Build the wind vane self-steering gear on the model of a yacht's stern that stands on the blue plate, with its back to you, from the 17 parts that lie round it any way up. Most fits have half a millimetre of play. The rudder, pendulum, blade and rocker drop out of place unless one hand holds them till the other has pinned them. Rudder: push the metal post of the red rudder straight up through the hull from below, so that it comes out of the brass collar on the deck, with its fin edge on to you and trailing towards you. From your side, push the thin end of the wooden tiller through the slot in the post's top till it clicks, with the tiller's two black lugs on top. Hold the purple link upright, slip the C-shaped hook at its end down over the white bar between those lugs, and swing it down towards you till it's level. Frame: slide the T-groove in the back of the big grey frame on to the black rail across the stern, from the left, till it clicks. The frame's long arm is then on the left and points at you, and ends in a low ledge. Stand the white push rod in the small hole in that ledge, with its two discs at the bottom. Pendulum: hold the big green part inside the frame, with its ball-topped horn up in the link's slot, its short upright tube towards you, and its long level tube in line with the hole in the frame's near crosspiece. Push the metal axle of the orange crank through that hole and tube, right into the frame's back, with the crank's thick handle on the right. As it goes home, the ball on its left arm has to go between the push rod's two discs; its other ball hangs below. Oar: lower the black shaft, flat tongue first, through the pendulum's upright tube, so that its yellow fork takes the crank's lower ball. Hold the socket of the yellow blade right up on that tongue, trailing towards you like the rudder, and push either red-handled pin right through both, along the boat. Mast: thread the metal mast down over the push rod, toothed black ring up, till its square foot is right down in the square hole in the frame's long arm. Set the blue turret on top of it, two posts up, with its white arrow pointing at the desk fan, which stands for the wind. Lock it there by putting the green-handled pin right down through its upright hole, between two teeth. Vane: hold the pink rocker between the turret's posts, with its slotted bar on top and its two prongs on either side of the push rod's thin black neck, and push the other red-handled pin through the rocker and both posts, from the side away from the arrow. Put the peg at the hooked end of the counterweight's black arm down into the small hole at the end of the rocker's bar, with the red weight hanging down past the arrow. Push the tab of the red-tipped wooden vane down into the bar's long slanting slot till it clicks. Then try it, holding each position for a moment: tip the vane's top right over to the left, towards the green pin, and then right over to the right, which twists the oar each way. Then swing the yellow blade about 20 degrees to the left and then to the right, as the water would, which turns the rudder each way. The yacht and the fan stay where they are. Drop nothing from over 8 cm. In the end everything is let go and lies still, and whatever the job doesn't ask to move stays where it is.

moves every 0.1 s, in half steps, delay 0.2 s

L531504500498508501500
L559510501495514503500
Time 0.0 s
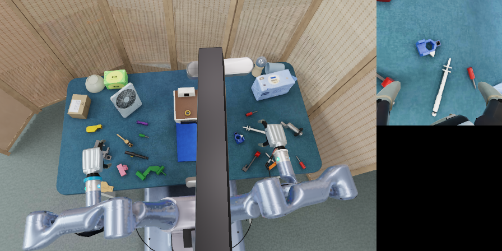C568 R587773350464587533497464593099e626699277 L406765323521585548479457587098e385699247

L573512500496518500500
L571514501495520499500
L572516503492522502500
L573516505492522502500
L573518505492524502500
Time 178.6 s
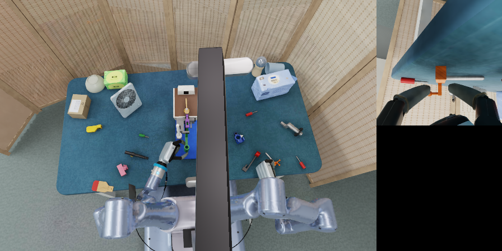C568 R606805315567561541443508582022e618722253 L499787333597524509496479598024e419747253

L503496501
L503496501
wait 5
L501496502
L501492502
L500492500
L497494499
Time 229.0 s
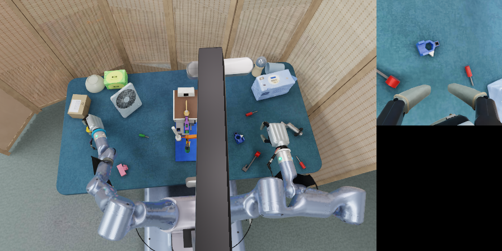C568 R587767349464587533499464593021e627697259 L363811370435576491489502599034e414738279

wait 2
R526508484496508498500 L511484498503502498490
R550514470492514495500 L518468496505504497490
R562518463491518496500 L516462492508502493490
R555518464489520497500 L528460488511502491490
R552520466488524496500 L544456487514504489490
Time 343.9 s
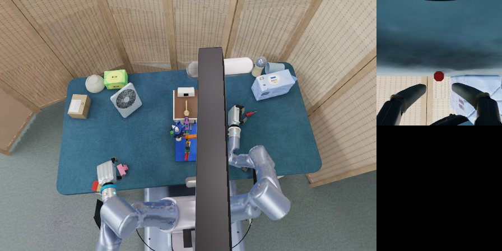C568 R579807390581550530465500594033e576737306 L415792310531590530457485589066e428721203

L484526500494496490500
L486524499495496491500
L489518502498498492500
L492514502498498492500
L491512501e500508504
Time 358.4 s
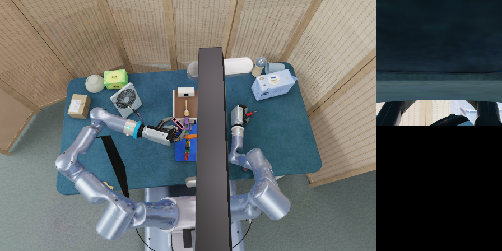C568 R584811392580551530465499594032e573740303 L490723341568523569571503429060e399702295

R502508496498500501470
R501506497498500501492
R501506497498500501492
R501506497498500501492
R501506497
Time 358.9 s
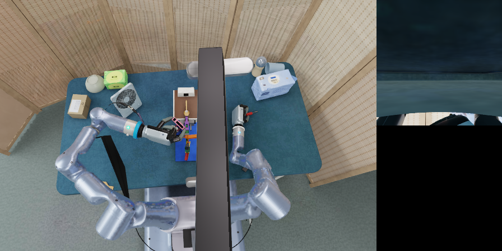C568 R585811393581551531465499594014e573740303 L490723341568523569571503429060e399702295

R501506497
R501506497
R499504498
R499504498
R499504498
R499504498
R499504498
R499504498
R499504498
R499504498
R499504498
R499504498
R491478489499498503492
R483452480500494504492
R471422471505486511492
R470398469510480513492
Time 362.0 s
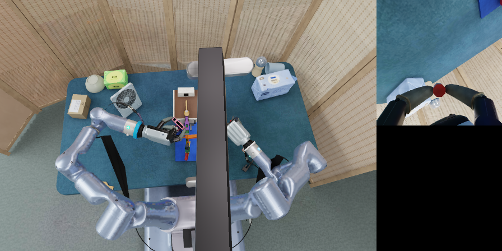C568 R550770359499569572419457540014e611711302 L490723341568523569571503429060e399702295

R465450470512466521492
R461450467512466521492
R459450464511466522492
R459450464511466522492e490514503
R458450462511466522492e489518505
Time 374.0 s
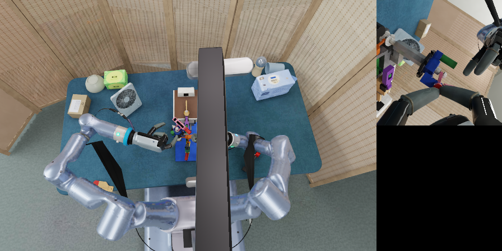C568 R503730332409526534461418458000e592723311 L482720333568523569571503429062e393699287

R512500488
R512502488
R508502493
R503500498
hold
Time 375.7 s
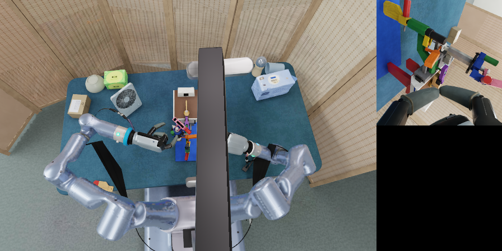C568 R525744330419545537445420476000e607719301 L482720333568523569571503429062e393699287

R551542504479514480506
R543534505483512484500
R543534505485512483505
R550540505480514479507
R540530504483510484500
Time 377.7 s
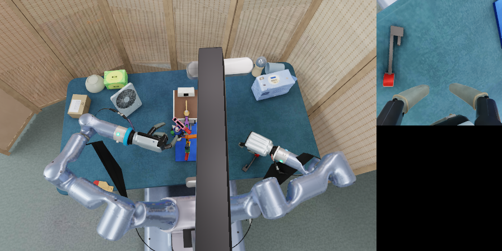C568 R569779333474596514414471542025e623694287 L482720333568523569571503429062e393699287

R548542506486508485500
R551544507486508485500
R550546505486508485500e501508497
R530532503492506491500e501508497
R523528503496504493500
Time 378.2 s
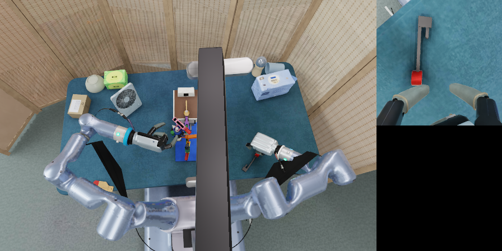C568 R582790333489599500416490553025e623693288 L482720333568523569571503429062e393699287

R520528502495504496500
R518526503497502495500
R515522502498502497500
R513518502496502498500
R508516502
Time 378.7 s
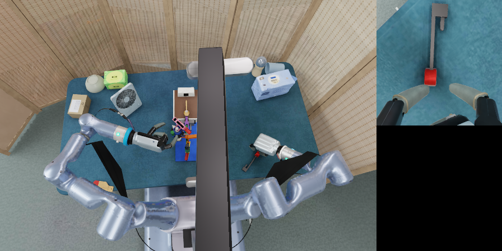C568 R588796334494600497418497556025e623696288 L482720333568523569571503429062e393699287

R505514501499500498500
R504512500499500498500
R507512500498500497500
R510514501
R505508501
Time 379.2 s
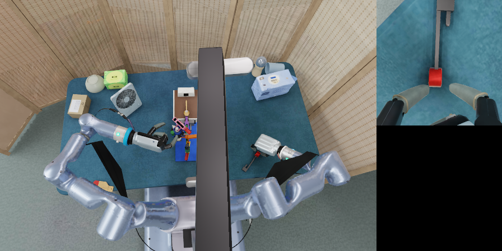C568 R590800334495600495418499558025e622699289 L482720333568523569571503429062e393699287

hold
hold
hold
R496516498498504501515
R497528495498508501515
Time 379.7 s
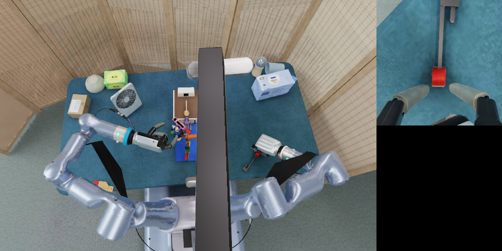C568 R592801334497600494418501558026e622700289 L482720333568523569571503429062e393699287

R499532494498510501509
R501520497500508500500
R500516500
R498514501
R498516501
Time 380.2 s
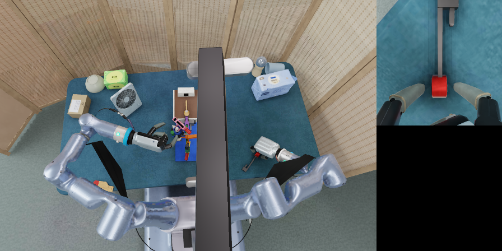C568 R591806333496600493421501561038e622704287 L482720333568523569571503429062e393699287

R501512502
R500512500
R500514500
R499510498
R499504498500500500460
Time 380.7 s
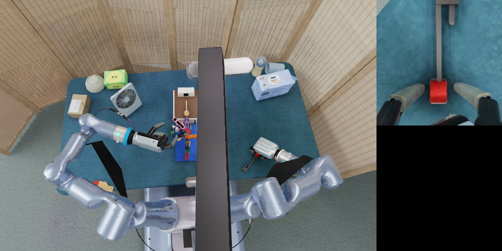C568 R591810333496600494422501562038e621707287 L482720333568523569571503429062e393699287

R502502499500500500460
R500502500500500500487
R500500500500500500487
R500500500500500500487
hold
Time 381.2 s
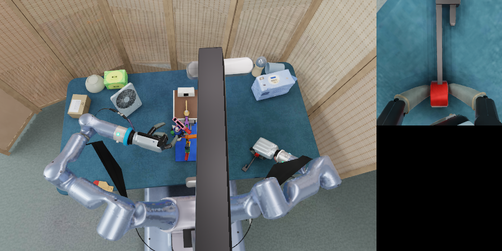C568 R591811333496600494422501562019e621708287 L482720333568523569571503429062e393698287

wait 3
R500472500 L468478505499508503500
R500442500 L436454511496516505500
R495426510500498500490 L448456511503512510500
R487424517501496502490 L474476507511504514500
R478426518502496503490 L481490507511500519500
R469436521500494504490 L485494507512498521500
R459442529500492507490 L491496505514496519500
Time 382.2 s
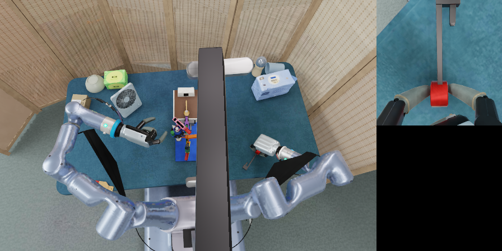C568 R588797333495600493420500560019e622695289 L472713336570527566566510425062e395691291

R454444532500490507490 L493498504517494520500
R472464519500492504490 L495500503510496513500
R472468527500494507490 L495500503510496513496
R465466538497494511490 L495502503512496516500
R456456550498490513490 L491498505514494519500
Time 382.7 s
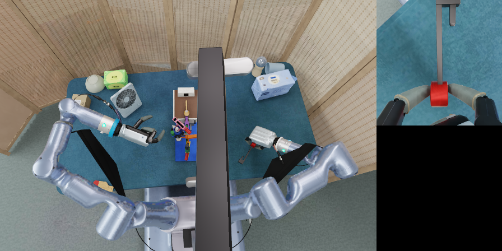C568 R580786339490599491417497556019e621686292 L470712337565529570565527429062e393683287

R471470534500492507490 L493500504510496513500
R469474533500492507490 L495500503510496513500
R461470540496494512490 L495504503513496518500
R450462552498492515490 L493500504515494521500
R466476532499494510490 L495502503510496513500
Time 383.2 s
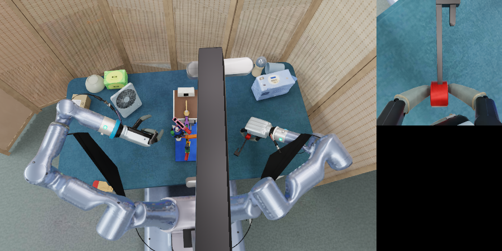C568 R572779346483598486415492552019e617685299 L469712337559530575563542434062e392676283

R466478532498494508490 L495500503510498513500
R458472539495494510490 L495504503512496516500
R447464551497492514490 L495502503514496519500
R464478533497494511490 L495502503508496514500
R463478532496494509490 L495500503510496513500
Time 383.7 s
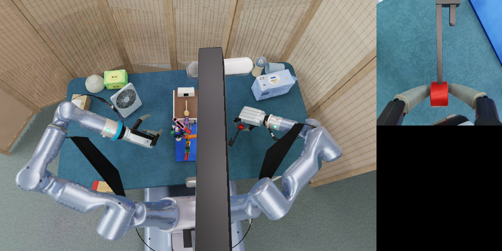C568 R562771358473594481414485549019e611688307 L468713338551529581557559442062e392668278

R455474537493496511490 L495502503513496518500
R444466546495494515490e468532529 L493504504515496521500
R461478528496496509490 L495502503510498513500
R458476519496496509490 L495502503508498514495
R446468514491496512490 L495504503511496519495
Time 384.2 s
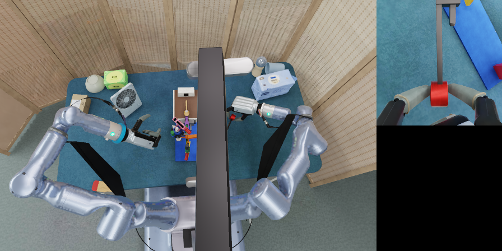C568 R551765367465590474414480547019e605693313 L467713338545528585550571451062e394660273

R433460520492494514490 L496502505515496521500
R456472513495496508490 L498502504510498513500
R457472510495498508490 L495502503510498513500
R445466510490498511490 L495504503511496519500
R433458513489496513490 L495504503514496522500
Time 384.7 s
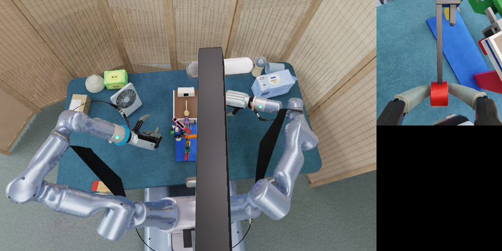C568 R540759370459585467414476546019e599695317 L466714339539526588541581458060e397654270

R454474509494498509490 L498500504510500513500e508488493
R455474506494498509490 L498502504510500513495e508488493
R444466508487498510490 L495506503511496519495
R431458509488496512490 L497506502514496522500
R455474506494498506490 L498502504508500514500
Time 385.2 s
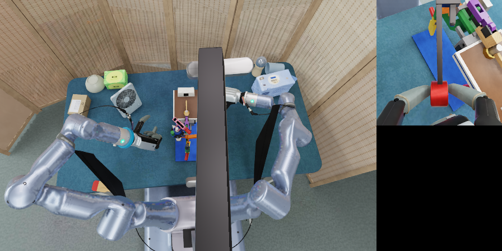C568 R527751372453578458416474547019e594694320 L465715339533523592529590467055e400649267

R454476505492500507490 L498502504508500514500
R443470506486500508490 L493506504511498519500
R430460508485498509490 L495506503514498522500
R454476505491498505490 L498502504509498515500
R454478505491500505490 L499502503509500515495
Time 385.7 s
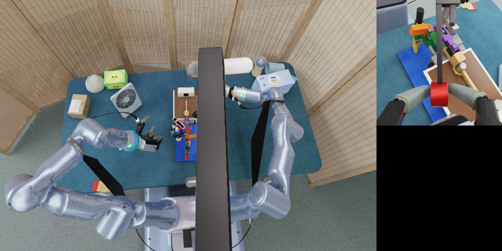C568 R514744373448569450417474549019e587693324 L464717340527520594515596476054e405644266

R441474508487502506490 L498506504511498519495
R426466505485500507490 L498506504512500523500
R452478501490500506490 L502504503508502514500
R453482503490500503490 L501508502507502515500
R440478506487502501490 L495510503509498518500
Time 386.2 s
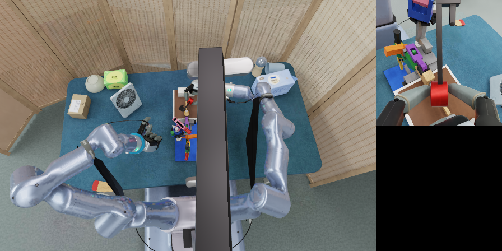C568 R500738374445561443418476552019e579692326 L463718341521515597501599484049e408642269

R425474504488502503490 L498510504512500523500
R452484501492502502490e483498503 L499508503508502516500
R454486486491502501490 L500522507505500511495
R443480476488504500490 L488538512505492509495
R433472471487504501490 L490546511506494510500
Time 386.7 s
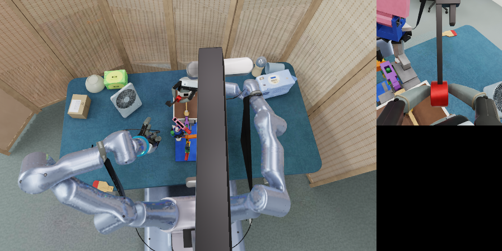C568 R487735374444555438419480556019e573690327 L461720342516511598488599491047e411643277

R458476485491504501490 L495528508504498507500
R459484483493506500490 L501522521502500503500
R446484477492508498490 L498524539
R437480466490506499490 L497528542500496500500
R457482479493504500490 L496522528
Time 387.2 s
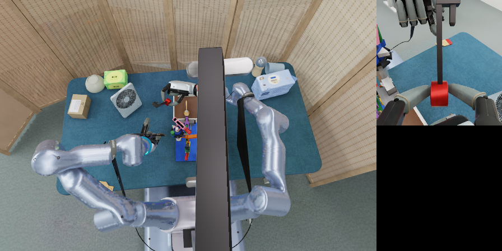C568 R474732368441550436422487561019e572683327 L459728346510508599484598494043e413647288

R468494486495504499490 L499512510
R471502487496506498490 L499504503
R471502483495504499490
R475500485496504500490
R478500490
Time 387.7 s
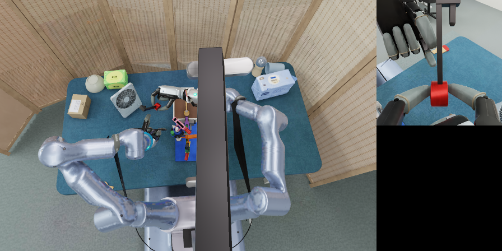C568 R465732363440548436424492565019e570680327 L459731351509508599484599494043e414650292

R482500490496502500490
R487502494
R485498490497502502490
R484498489
R486500492496502500490
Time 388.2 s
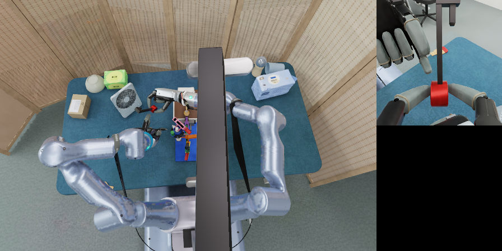C568 R461733361439548437426494567019e570681327 L459731351509508599484599494043e414650292

R491500496
R493496497
R495494496
R496494498
R496494498
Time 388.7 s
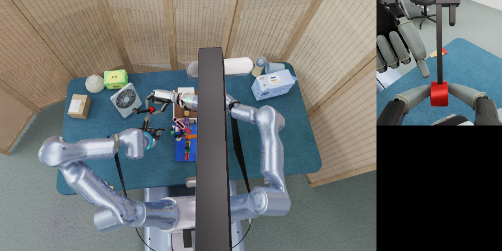C568 R459734360438547437427495568019e569682327 L459732351509508599484598494043e414650292

R497496499
R499496498
hold
hold
hold
hold
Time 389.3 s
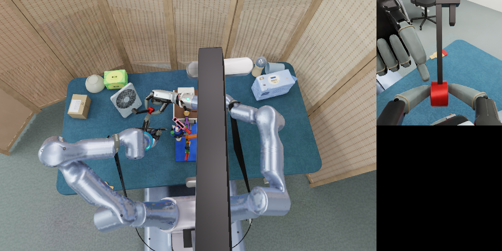C568 R458733359438546436426495567019e569682327 L459732351509508599484598494043e414650293

L501504513500500500514
L502508527500498500514
L502510527502498499506
L503506517
L504504514
L504502514
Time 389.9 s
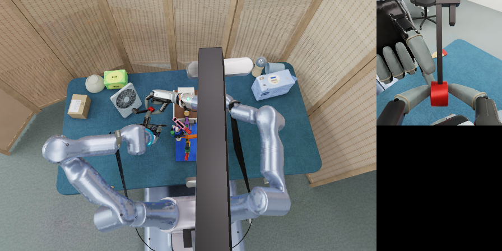C568 R458733360438546436426495568019e569682327 L459733355508507599484598494046e414652295

L502500515
L500498516
R497498495 L499498517
R496498493 L497498518
R497498490 L495498515
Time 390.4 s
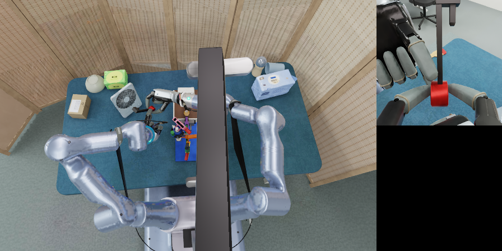C568 R459733361438546437427495568019e569682327 L460734358509508599484599494046e415654297

R496500493 L494500506501498502460
L497500499498498501460
L496502498498498501474
R500498504 L496504498498498501477
R502498503 L498504497498500501477
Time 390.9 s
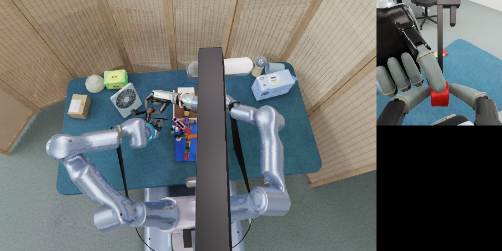C568 R458733359439546436426495567020e569682327 L460733361508507599484599495029e415654297

R502498503 L498504497498500501477
L498502497
L498502497
L498502497
L498502497
L498502497
L498502497
L498502497
L498502497
L498502497
L496502498
L496504498
L497504495
L497504495
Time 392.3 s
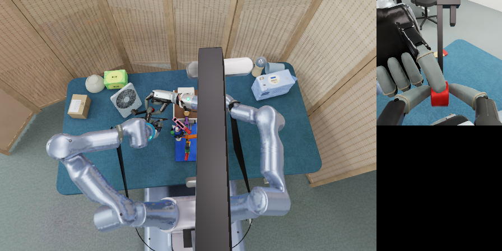C568 R458733359438546436426495567019e569682327 L460733361509506599484599495029e415654298

R500500500500500500522 L495504496
R498500501500500500522 L495504496
R499500503500500500516 L497504495
R498510492 L506492506
R498512489 L509492506
R498508492 L506494506
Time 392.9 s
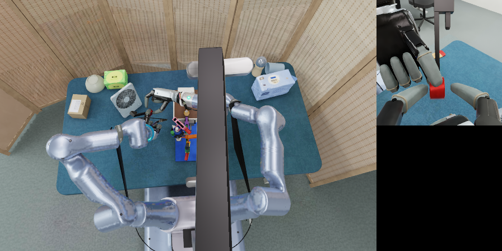C568 R459731361437545437427494568029e569681327 L459734359507509599483598493029e415654297

R500504496 L504496502
R508498505
R516490514
R512490516
R511490514
